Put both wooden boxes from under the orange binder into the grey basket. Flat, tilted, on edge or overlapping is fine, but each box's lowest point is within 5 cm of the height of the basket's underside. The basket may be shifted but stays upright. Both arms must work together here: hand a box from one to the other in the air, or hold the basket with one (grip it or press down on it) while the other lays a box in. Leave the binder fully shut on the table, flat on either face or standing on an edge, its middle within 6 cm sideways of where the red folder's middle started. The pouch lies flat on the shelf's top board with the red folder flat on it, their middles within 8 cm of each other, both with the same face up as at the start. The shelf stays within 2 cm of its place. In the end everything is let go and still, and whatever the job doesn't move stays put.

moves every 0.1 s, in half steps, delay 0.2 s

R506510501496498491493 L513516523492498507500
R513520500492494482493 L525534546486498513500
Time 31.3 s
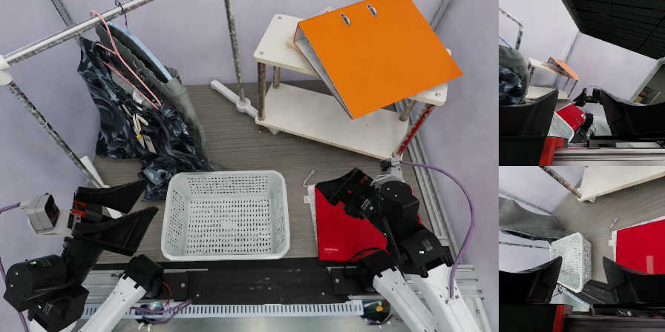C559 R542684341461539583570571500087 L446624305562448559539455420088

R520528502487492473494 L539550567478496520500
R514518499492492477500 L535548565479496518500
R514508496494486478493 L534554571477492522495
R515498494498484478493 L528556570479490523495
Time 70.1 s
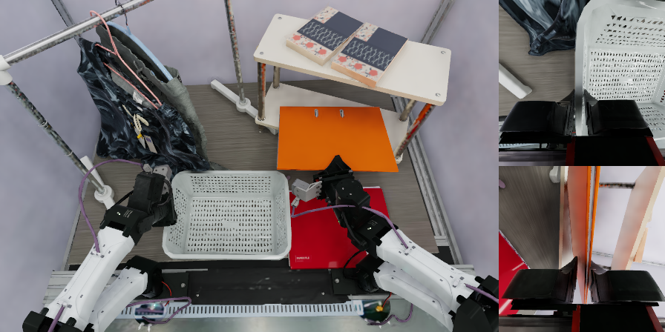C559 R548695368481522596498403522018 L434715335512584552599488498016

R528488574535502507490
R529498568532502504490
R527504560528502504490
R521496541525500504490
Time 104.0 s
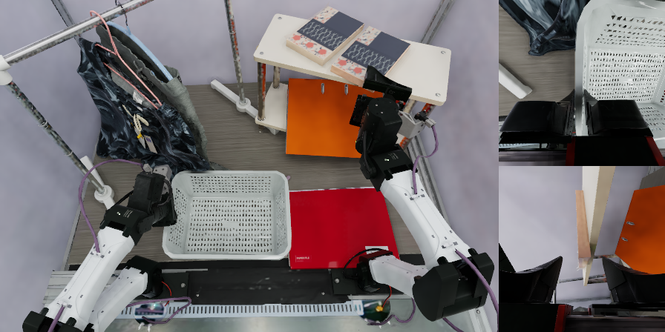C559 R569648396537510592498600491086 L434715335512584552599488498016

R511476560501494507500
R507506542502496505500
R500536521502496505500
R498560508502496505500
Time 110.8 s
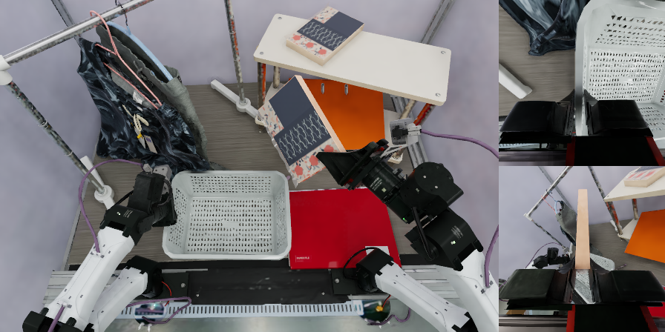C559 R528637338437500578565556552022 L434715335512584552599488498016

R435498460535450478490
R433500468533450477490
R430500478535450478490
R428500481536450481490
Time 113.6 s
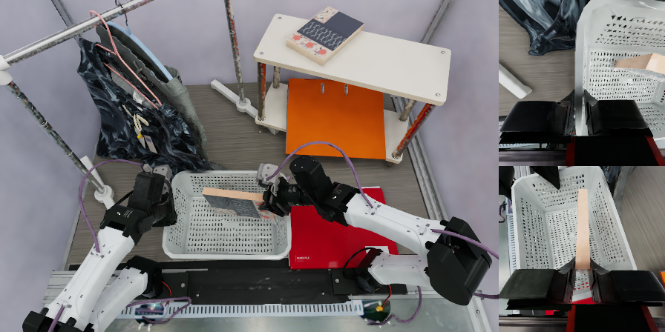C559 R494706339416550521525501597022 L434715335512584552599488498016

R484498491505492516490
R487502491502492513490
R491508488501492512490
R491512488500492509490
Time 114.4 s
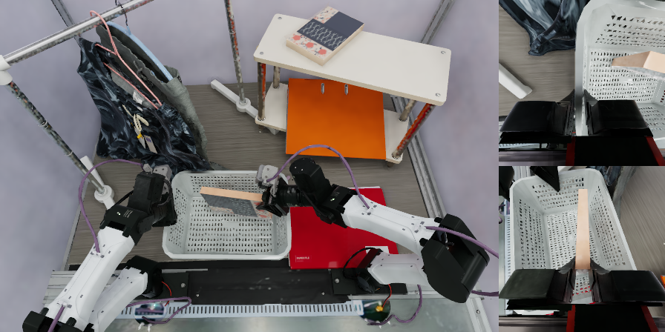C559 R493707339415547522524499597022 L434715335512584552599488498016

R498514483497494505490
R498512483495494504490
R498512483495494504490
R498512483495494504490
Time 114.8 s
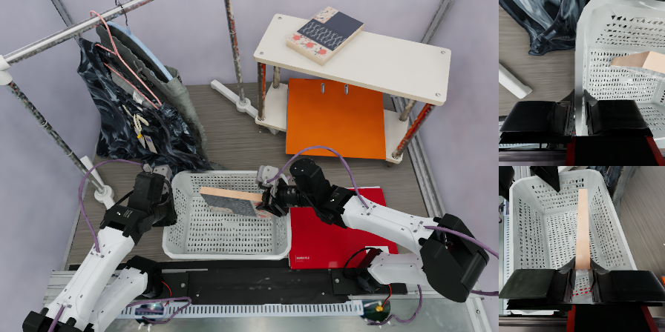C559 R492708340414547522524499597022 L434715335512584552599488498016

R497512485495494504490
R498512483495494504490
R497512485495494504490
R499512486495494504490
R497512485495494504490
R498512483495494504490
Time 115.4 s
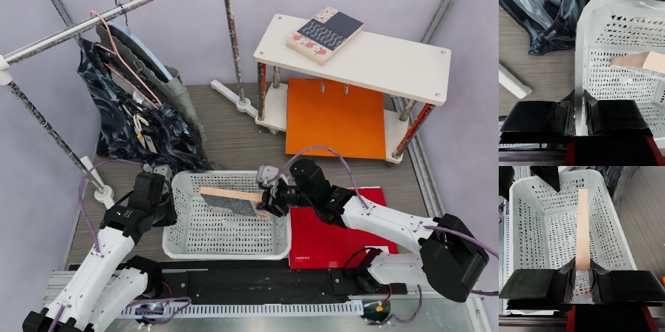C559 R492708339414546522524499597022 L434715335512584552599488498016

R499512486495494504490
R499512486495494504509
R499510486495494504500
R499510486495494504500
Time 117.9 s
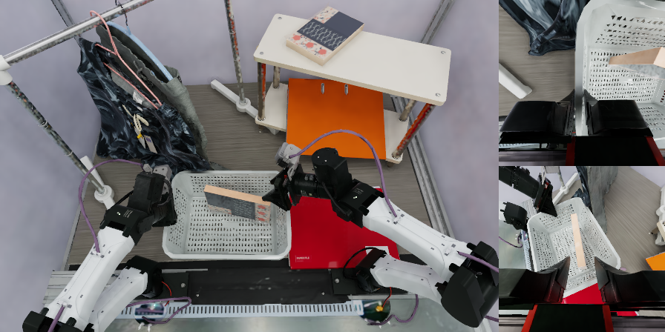C559 R499689344415536537546517587055 L434715335512584552599488498016

R518392576491558545500
R521392575493558546500
R524394577495558547500
R527394576494558549500
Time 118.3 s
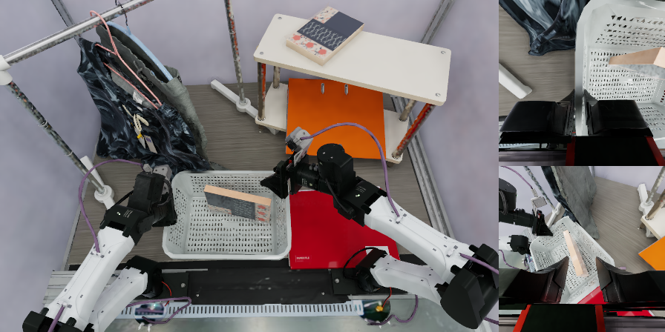C559 R500682352420529552559529575057 L434715335512584552599488498016

R531396578496558550507
R533398577493558551507
R535402578493558551507
R536406576493556551500
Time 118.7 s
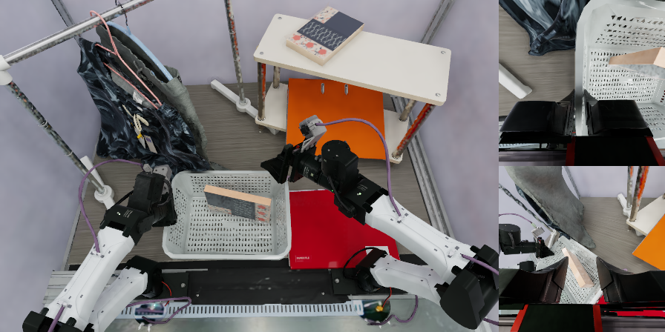C559 R503673361431519570569546556064 L434715335512584552599488498016

R539408576495556552500
R542412573497556551500
R545412572496556553505
R548412571498556554505
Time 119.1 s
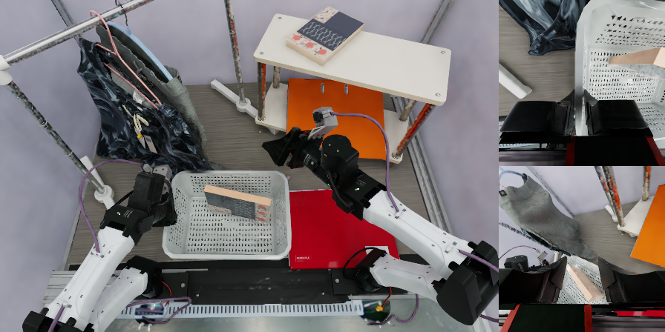C559 R506668369443514581571559539066 L434715335512584552599488498016

R549412570498556554506
R551416569500558555500
R553420565501558553500
R555424562501556553500
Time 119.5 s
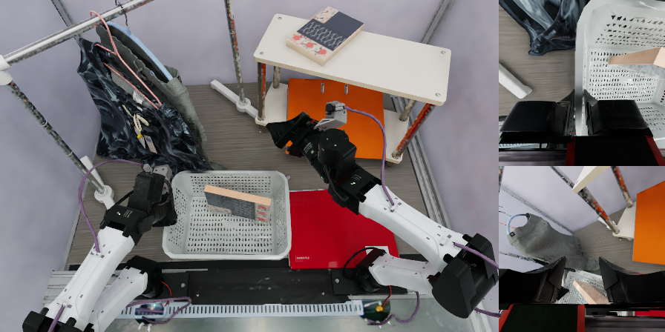C559 R510662377460510591565573521072 L434715335512584552599488498016

R556426560503556554505
R559428559503556554505
R558432557504556555506
R559436555504556555500
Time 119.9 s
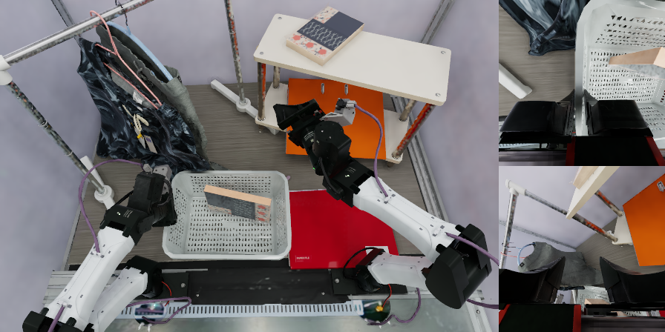C559 R516658385479508598553584505075 L434715335512584552599488498016

R561442551507556554500
R562446550507556554500
R553454536508544541500
R552456530509542539505
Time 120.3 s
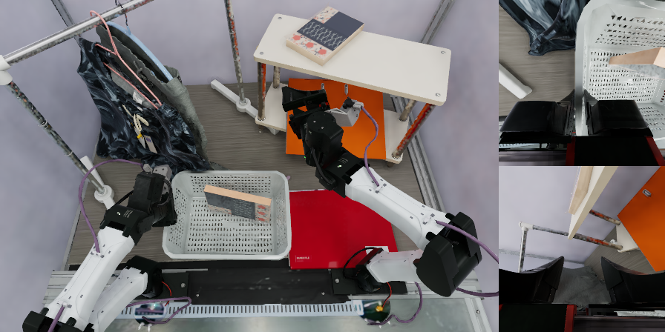C559 R521654392500507600535593494079 L434715335512584552599488498016

R549460527509538534505
R547462528507538533500
R540468522506530526500
R539474517504528522500
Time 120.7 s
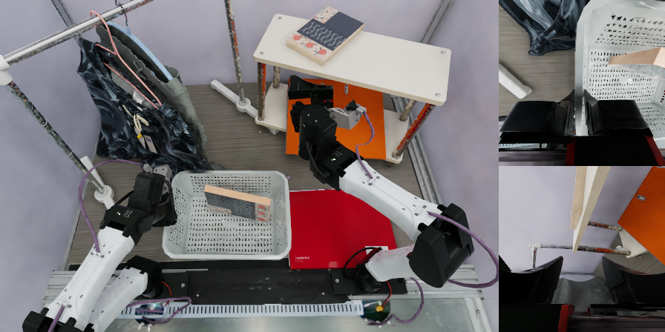C559 R525651397514506599519598492084 L434715335512584552599488498016

R540478515505528521500
R539478517505528521500
R538482518503530520500
R538484518504528518500
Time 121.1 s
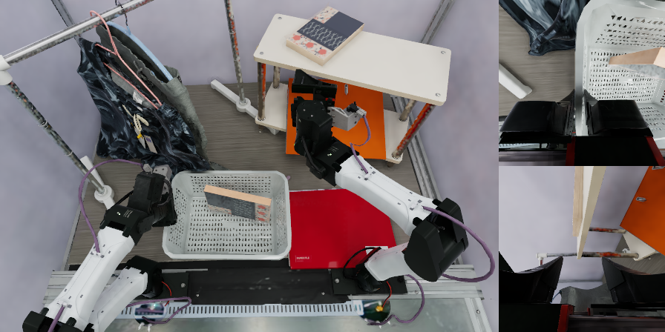C559 R527650399522506597509599492084 L434715335512584552599488498016

R535482512503524515500
R532484508503518511500
R529482505502516505500
R526482503503514504500
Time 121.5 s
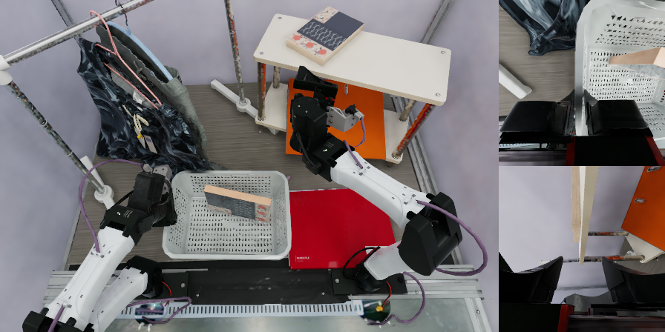C559 R529650401529507596501600493084 L434715335512584552599488498016

R526482503501512503500
R523484503501512503500
R523484503501510503500
R523484503501510503500
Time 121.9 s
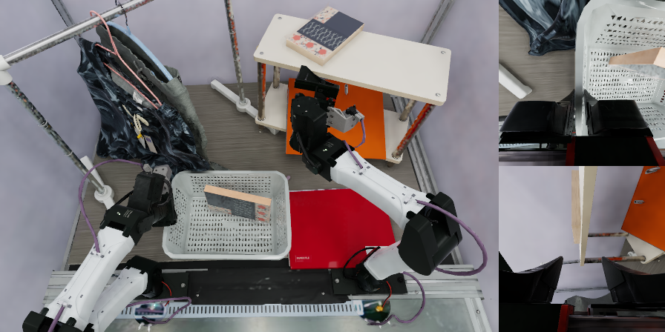C559 R529650401530507595500600493084 L434715335512584552599488498016

R523484503501510503500
R523484503501510503500
R523484503501510503500
R523484503501510503500
R521484503501510503500
R513490500502508501500
R507498499
hold
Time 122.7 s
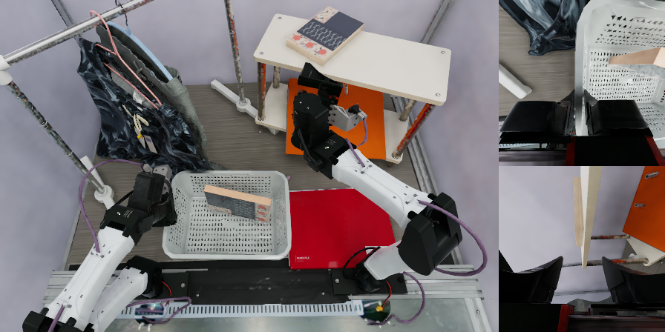C559 R532648401533506594499600494084 L434715335512584552599488498016

hold
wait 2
R510504528497506501500
R520506556495510502500
R521504562495512502500
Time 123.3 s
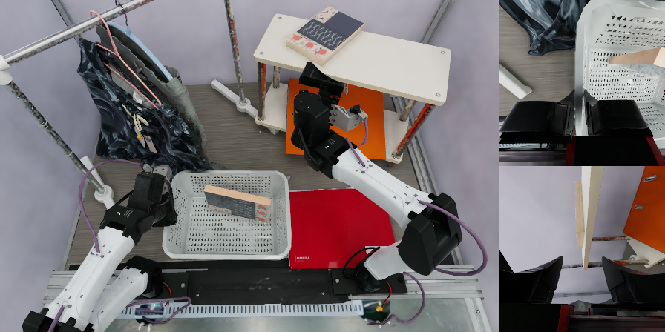C559 R532648401535506594498600494084 L434715335512584552599488498016

R524508570492512502500
R522508569492512502500
R517504561494508503500
R519512565492510502500
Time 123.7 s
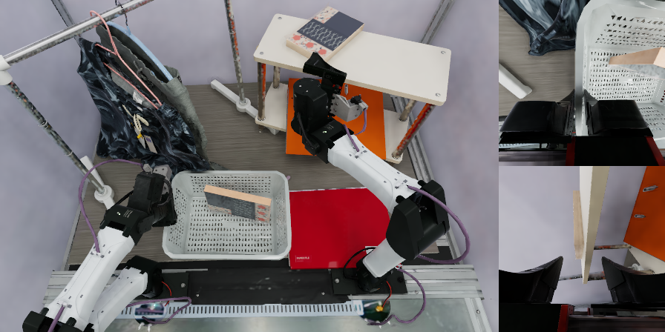C559 R537648411542508590497600492084 L434715335512584552599488498016

R523520567489510503500
R516528559494506503500
R509542541495502502500
R502562517495498502500
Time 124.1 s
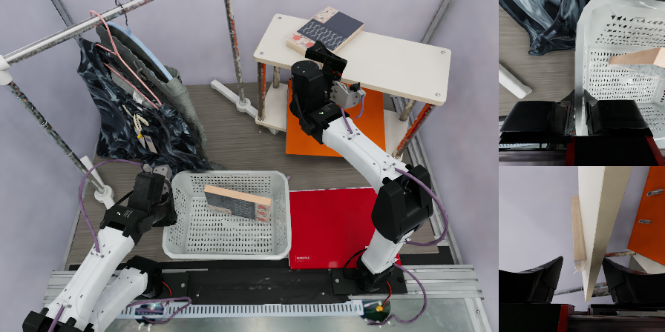C559 R541649422549511587495599490084 L434715335512584552599488498016

R493566508497494501500
R491580504497494501500
R489582503499494502500
R490572501496494500500
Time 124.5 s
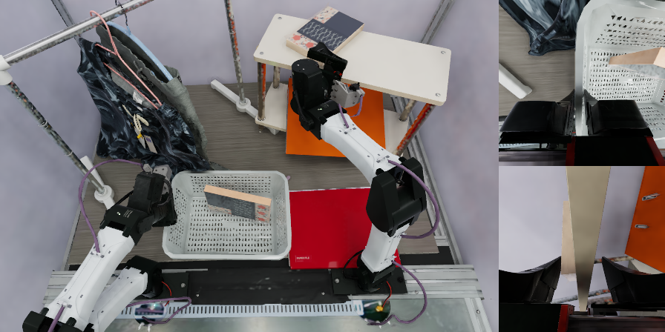C559 R543654425551512585494599489084 L434715335512584552599488498016

R493570501488494496500
R488570484481494492500
R481570467480494491500
R477570454479494489500
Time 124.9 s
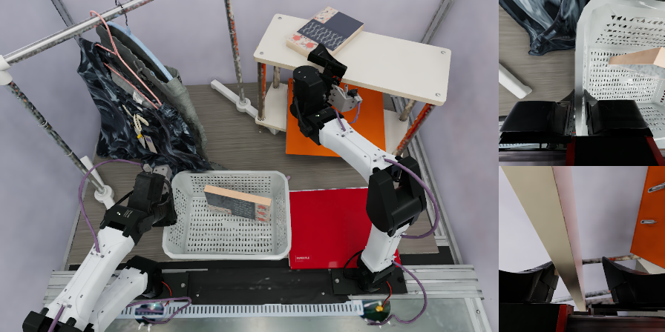C559 R543655425550508586489599497085 L434715335512584552599488498016

R477570442477496488500
R470570438477496488500
R466570436477496488500
R468570437477496488500
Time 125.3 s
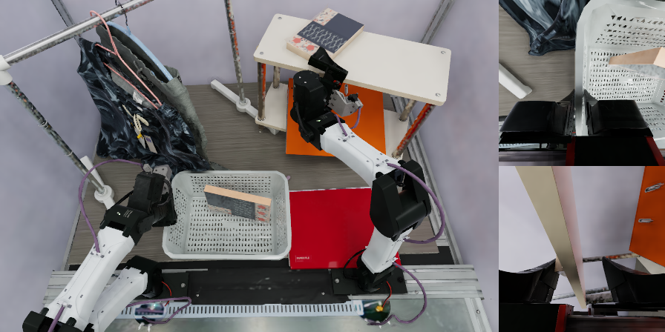C559 R542655421550508586488599498086 L434715335512584552599488498016

R471570436476498485500
R473568437476498485500
R474568436476498485500
R475562437476496485500
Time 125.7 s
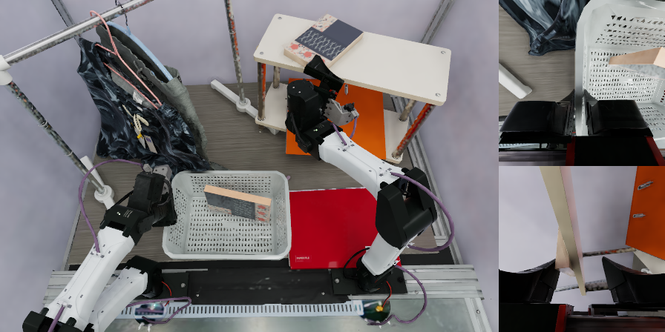C559 R538655414550508587487599498086 L434715335512584552599488498016

R476560439477496483500
R480556441477498483500
R481552442479498484500
R485552456479498484500
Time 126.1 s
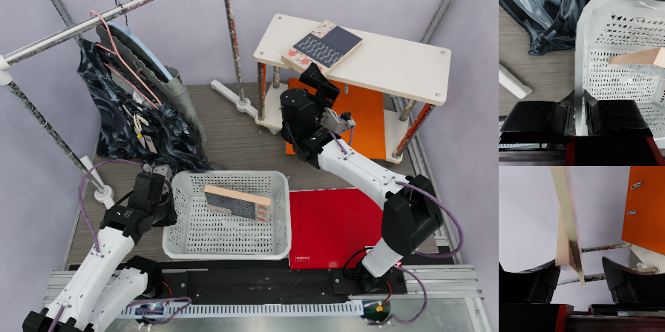C559 R535655406549509587487599497085 L434715335512584552599488498016

R491552466481498485500
R498528483484494484489
R502506492486488483489
R504484500488484480479
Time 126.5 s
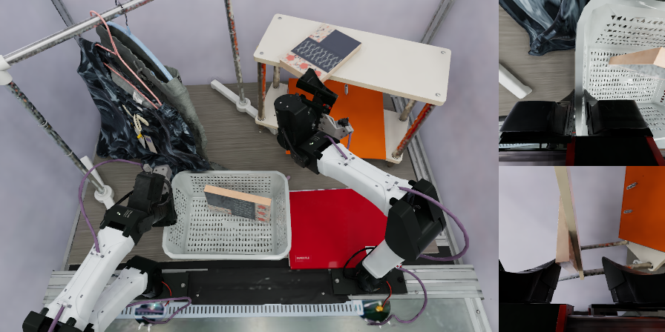C559 R533655402549510586487599496084 L434715335512584552599488498016

R504470509488480480486
R502466513493478483467
R500468516496476486475
R498468512499476488460
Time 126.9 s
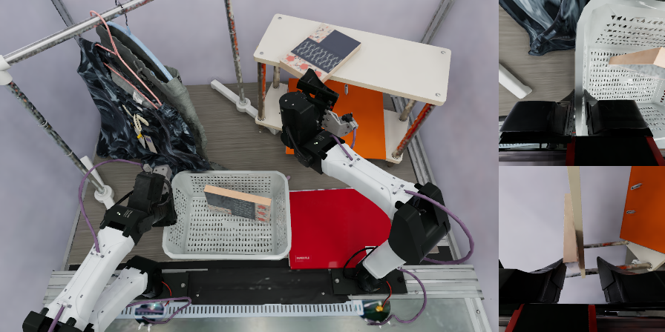C559 R534652403546509588492599494059 L434715335512584552599488498016

R497476514499476488475
R495482509500480491467
R493496505496484491477
R488500501497486494477
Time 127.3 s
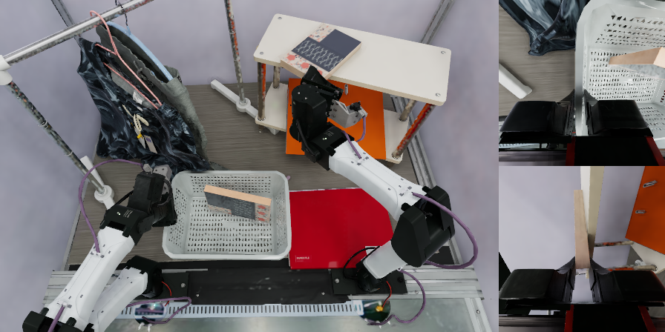C559 R536647405541507591495600495023 L434715335512584552599488498016

R486500497497486494477
R486500497497488494490
R486500497497488494490
R486500497498488495490
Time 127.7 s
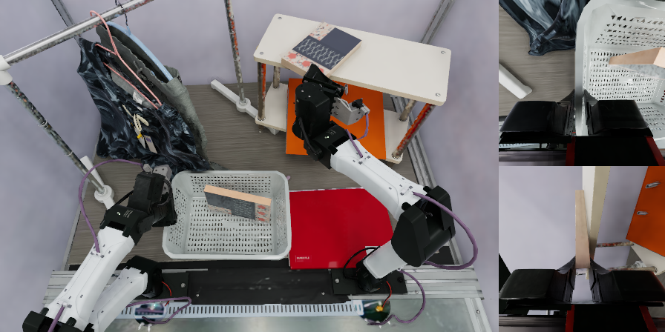C559 R536646406540506591496600495023 L434715335512584552599488498016

R486500497498488495490
R486500497498488495490
R486500497497488496490
R486500497497488496490
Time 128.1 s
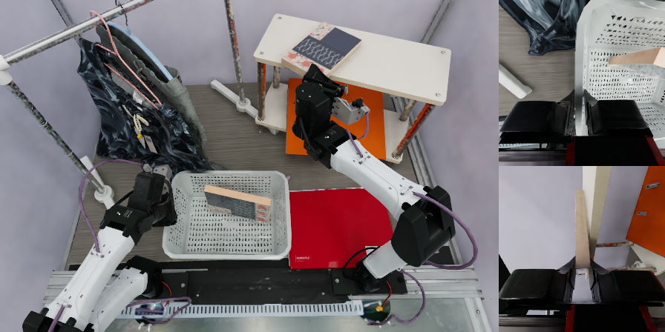C559 R536646406540506591496600495023 L434715335512584552599488498016

R486500497497488496490
R486500497497488496490
R486500497497488496490
R486500497497488496490
R487500495497488496490
R488502496497490496490
R491504495499494497490
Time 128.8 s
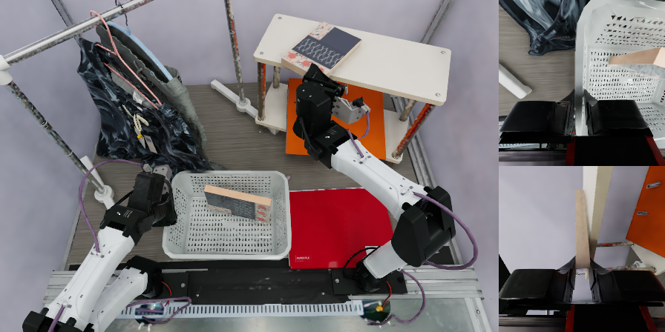C559 R536646406539506592497600495023 L434715335512584552599488498016

R494506494
R496506495
R496506495
R496506495
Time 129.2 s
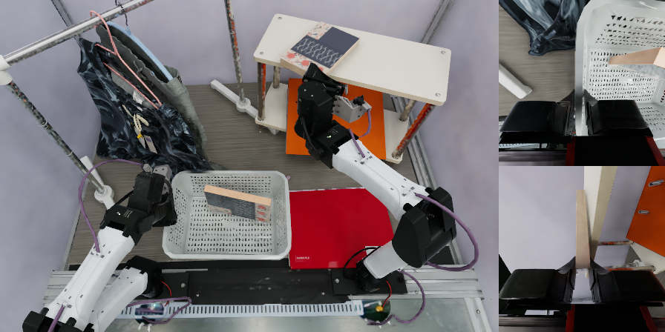C559 R536646407537506593498600494022 L434715335512584552599488498016

R496506495
R496506495
R496506495
R495506497
R496506498
R496504498
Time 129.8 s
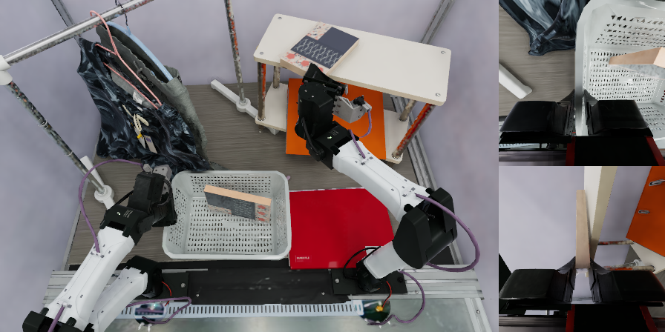C559 R536646406536506593498600494022 L434715335512584552599488498016

R496504498
R496504498
R496504498
R496504498
R496504498
R496504498
R496504498
R498504499
R498504499
R500504500
R500504500
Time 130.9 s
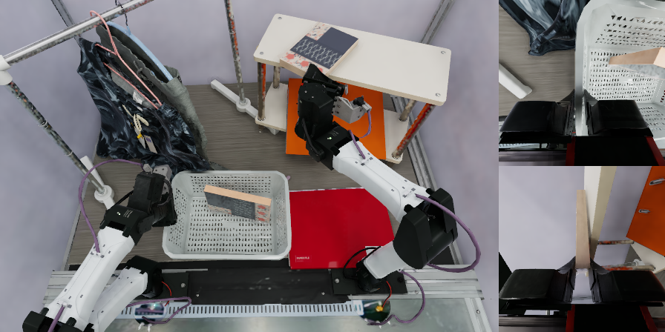C559 R535646406536506593498600495022 L434715335512584552599488498016

R505458491504500505490
R510412478511500508490
R513380459514494508490
R517350443519490508490
R520360450522492510490
R521364441522486505490
R520372434522482501490
